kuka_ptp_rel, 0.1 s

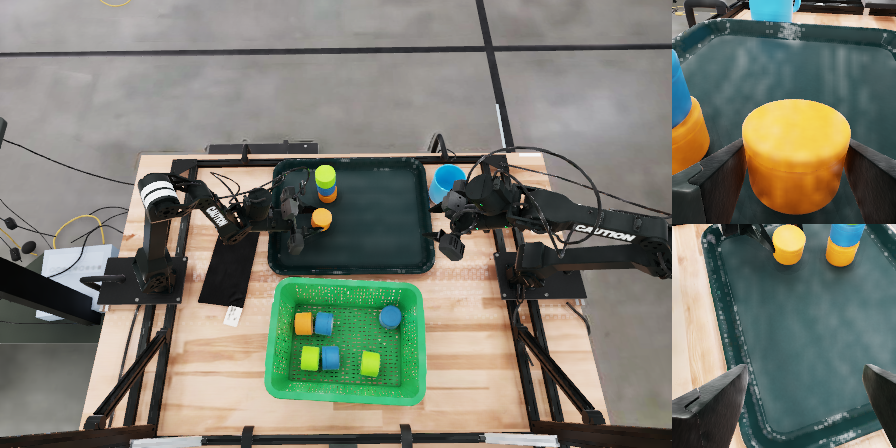R joints -18 48 40 -36 -1 0, 85 -209 191, 23 68 -69, 95 -32 -1, 62. L joints 30 116 30 65 18 6, 162 59 53, 16 -92 -35, -98 -18 1, 51. Camera -301 4 1036, 42 1 -91, -1 -100 -1

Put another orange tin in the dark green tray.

R: GRIP(62.3)
L: PTP_REL {A1 0.18, A2 0.60, A3 0.27, A4 -0.25, A5 0.48, A6 0.07}
L: GRIP(38.4)
